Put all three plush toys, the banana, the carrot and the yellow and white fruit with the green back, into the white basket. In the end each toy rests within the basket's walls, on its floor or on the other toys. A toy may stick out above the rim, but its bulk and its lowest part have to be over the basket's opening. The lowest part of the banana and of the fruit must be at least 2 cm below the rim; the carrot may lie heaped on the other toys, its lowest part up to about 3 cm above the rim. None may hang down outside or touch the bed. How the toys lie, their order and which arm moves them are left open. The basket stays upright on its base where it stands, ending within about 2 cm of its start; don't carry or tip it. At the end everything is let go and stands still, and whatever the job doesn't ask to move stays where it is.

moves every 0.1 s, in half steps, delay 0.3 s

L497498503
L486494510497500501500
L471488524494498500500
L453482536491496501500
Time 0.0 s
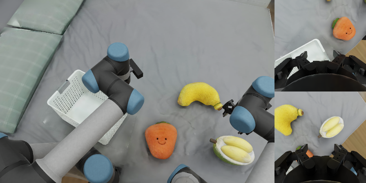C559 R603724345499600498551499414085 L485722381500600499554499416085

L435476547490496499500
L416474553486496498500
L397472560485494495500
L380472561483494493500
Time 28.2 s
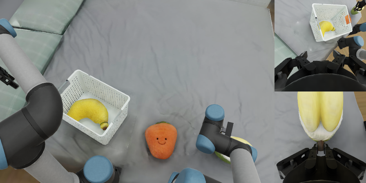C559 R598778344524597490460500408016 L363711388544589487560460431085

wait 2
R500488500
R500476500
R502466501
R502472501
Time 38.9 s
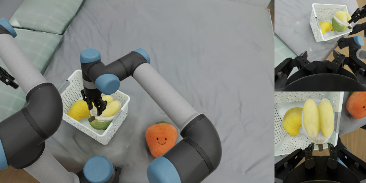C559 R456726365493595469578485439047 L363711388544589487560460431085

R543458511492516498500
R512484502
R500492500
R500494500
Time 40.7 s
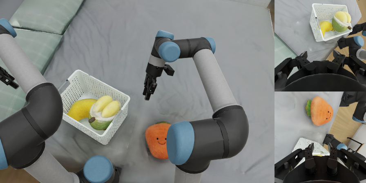C559 R516734384470576442507441420047 L363711388544589487560460431085

R620582433452568499500
R581558442461552503500
R548534461476532503500
R519516481489514501500
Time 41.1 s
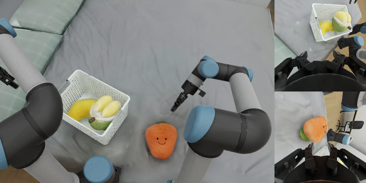C559 R549755376441556442468418453047 L363711388544589487560460431085

R504506493
R499502497
R499502497
R499502497
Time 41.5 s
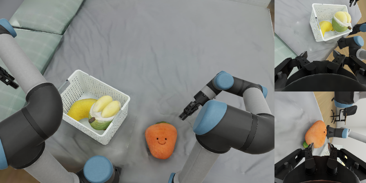C559 R558761370430547447462412472047 L363711388544589487560460431085

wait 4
R497512497500500500539
R494524494500500500539
R490532491500500500536
R490532491500500500523
R490532493499500502510
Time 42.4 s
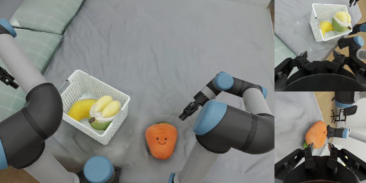C559 R557762369430547447462412472055 L363711388544589487560460431085

R490532493
R492526493
R490526491
R488526490498502499500
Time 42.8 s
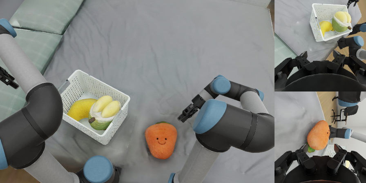C559 R556768368430547447462412471085 L363711388544589487560460431085

R485530489
R485528489
R483530488
R488520490
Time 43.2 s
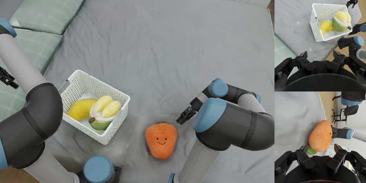C559 R554772366429547447462412472085 L363711388544589487560460431085

R487518489
R487514489
R483518488
R485516489
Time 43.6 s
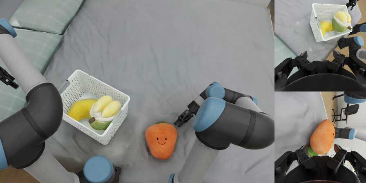C559 R552776364429547447462412472085 L363711388544589487560460431085

R484516491
R486514491
R490512493
R490508493
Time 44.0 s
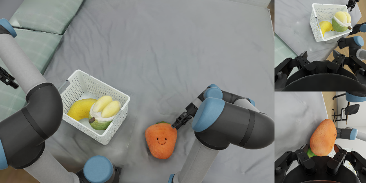C559 R549779362429547447462412472085 L363711388544589487560460431085

R490506493
R488504492
R490502493
R489502494
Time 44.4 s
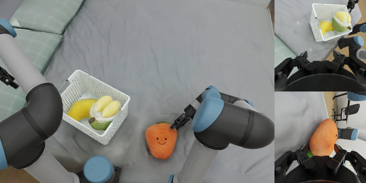C559 R547781361429547447462412472085 L363711388544589487560460431085

R491502495
R493502496
R493500496
R493500496
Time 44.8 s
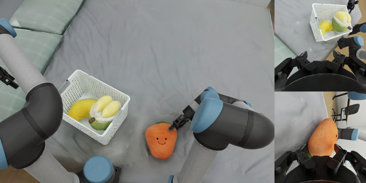C559 R545781360429547447462412473085 L363711388544589487560460431085

R494500498
R494500498
R494500498
R495500496
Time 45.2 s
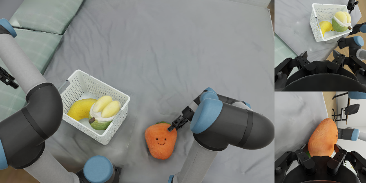C559 R544782359429547447462412473085 L363711388544589487560460431085

R495502496
R494500498
R494500498
R494500498
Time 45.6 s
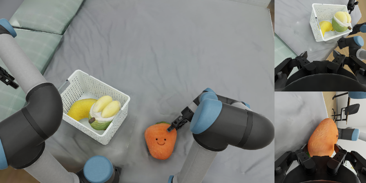C559 R544782358429547447462412473085 L363711388544589487560460431085

R495500496
R494500498
hold
hold
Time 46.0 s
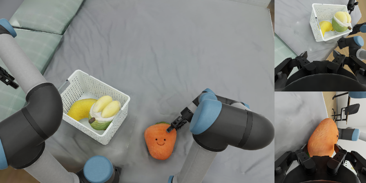C559 R543782358429547447462412473085 L363711388544589487560460431085

hold
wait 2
R500500500500500500460
R500500500500500500460
R500500500500500500460
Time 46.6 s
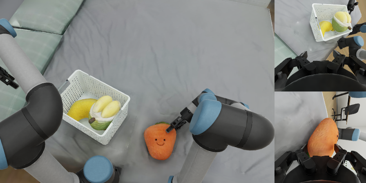C559 R542782357429547447462412473085 L363711388544589487560460431085

R500500500500500500460
R500500500500500500460
R500500500500500500460
R500500500500500500460
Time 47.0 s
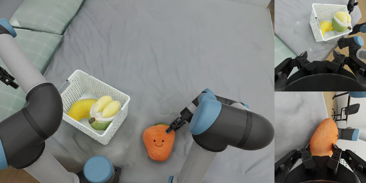C559 R542782357429547447462412473066 L363711388544589487560460431085

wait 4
R500488500
R500476500
R500466500
R502474501
